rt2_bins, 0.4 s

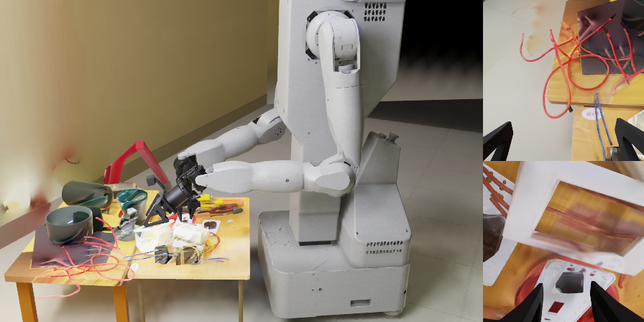R 492 -14 28, 0 0 -100, 93 36 0, 40. L 603 286 175, 79 7 -60, -2 -99 -15, 89. Base. Camera 459 1784 908, -9 -93 -34, -99 10 0

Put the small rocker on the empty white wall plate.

0 130 124 121 127 128 127 142 128 128 128 128 128 128 2 128 128 128
